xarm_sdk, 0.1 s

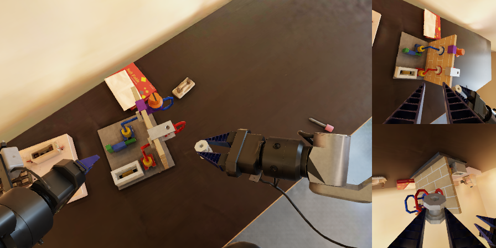R 344 -132 148, 54 66 -52, -67 71 20, 34. L 381 114 252, 52 -49 -70, 17 -74 65, 33. Camera 191 -20 810, 32 -14 -94, -39 -92 0
right.set_servo_cartesian([343.8, -131.5, 147.7, 159.0, 56.1, -154.3])
right.set_gripper_position(278)
left.set_servo_cartesian([381.4, 113.7, 251.7, 137.1, -17.4, 28.4])
left.set_gripper_position(275)

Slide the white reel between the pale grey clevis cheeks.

right.set_servo_cartesian([343.6, -127.3, 149.8, 155.0, 63.4, -156.8])
right.set_gripper_position(0)
left.set_servo_cartesian([381.5, 113.7, 251.6, 137.1, -17.4, 28.4])
left.set_gripper_position(280)
